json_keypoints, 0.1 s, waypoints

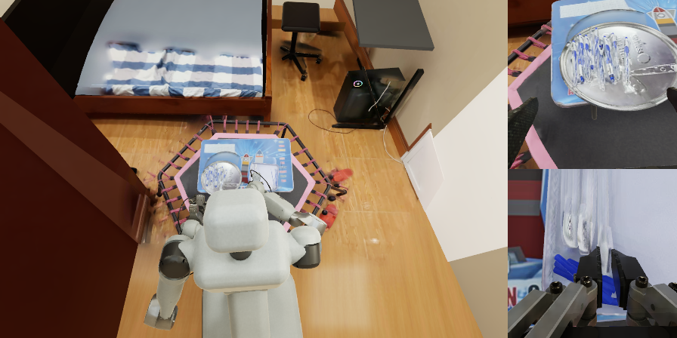R 543 -87 13, 51 -7 -86, -14 -99 0, 13. L 424 211 143, 81 -10 -57, -13 -99 -1, 100. Camera -175 -33 1535, 47 -3 -88, -6 -100 0
{"right": {"points": [482.0, -78.6, 115.6, 545.0, -71.0, 12.5, 540.4, -103.4, 12.5]}, "left": {"points": [326.9, 223.1, 212.2, 416.4, 151.1, 142.7, 432.5, 270.4, 144.0]}}

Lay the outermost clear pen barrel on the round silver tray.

{"right": {"points": [480.0, -81.0, 125.3, 543.0, -77.5, 22.6, 539.9, -100.5, 22.6]}}
